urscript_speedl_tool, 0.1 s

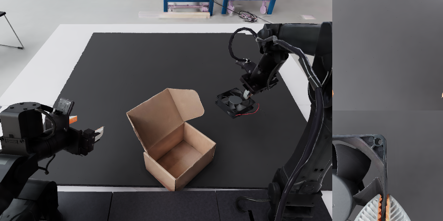R 263 490 575, -12 96 23, 87 -1 49, 4. L -221 461 423, 38 41 83, 90 3 -43, 86. Camera 624, -1 69 72, 100 1 0

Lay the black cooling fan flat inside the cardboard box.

speedl(in_tool([-0.091, -0.092, -0.034, 0.14, -0.03, -0.34]), a=5) # right
rq_move(255) # right
speedl(in_tool([-0.015, 0.044, -0.014, -0.21, -0.26, 0.03]), a=5) # left
rq_move(12) # left
